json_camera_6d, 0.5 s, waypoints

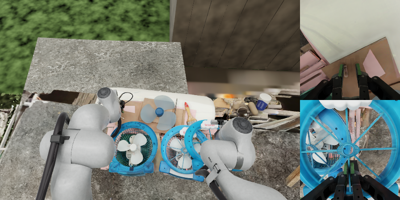R 324 256 965, 0 49 87, 100 1 -1, 4. L -196 89 1261, 9 37 92, 55 -79 26, 27. Camera 1209, 0 -49 -87
{"right": {"position": [0.324, 0.256, 0.965], "rotation": [0.013, -0.870, 0.494, 1.000, 0.011, -0.008], "gripper": 0.004}, "left": {"position": [-0.196, 0.089, 1.261], "rotation": [-0.830, -0.485, 0.275, 0.550, -0.792, 0.265], "gripper": 0.027}}

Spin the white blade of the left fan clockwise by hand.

{"right": {"position": [0.325, 0.255, 0.965], "rotation": [0.009, -0.871, 0.492, 1.000, 0.004, -0.011], "gripper": 0.000}, "left": {"position": [-0.193, 0.074, 1.157], "rotation": [-0.601, -0.699, 0.387, 0.795, -0.572, 0.201], "gripper": 0.000}}
